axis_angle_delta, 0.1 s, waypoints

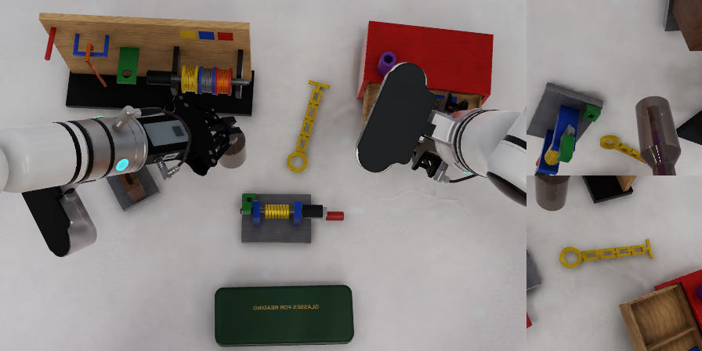R 444 -142 91, 35 7 -93, 88 -36 31, 21. L 429 84 101, 37 -64 -67, 86 51 -1, 7. Camera 157 26 916, 26 2 -96, 7 -100 0

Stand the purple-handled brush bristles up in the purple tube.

right position: -2.1 1.9 1.1; rotation: 0.52 -0.85 0.07 8.7; gripper: 2.0
left position: 0.0 -0.1 0.0; rotation: 0.06 -0.99 0.13 0.6; gripper: 0.0
